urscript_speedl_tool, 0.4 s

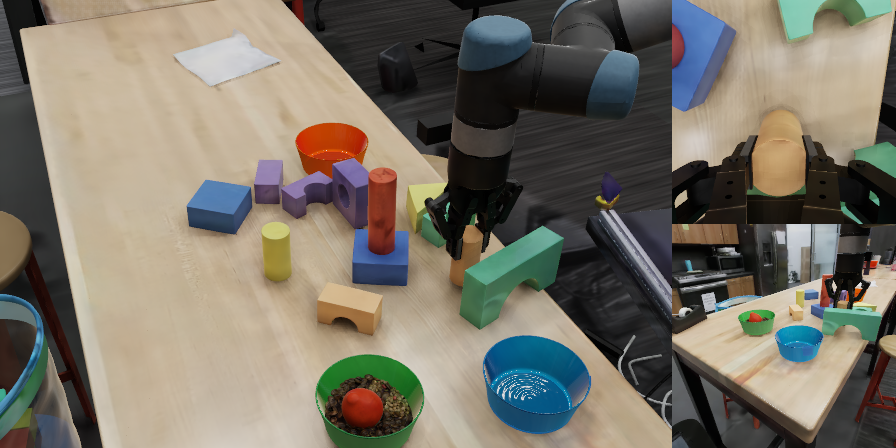R 173 659 838, -1 100 0, 91 1 41, 30. Camera 729, 0 60 80, 100 0 0

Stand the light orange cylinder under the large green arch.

speedl(in_tool([0.000, -0.001, 0.001, 0.00, 0.00, 0.00]), a=5)
rq_move(242)
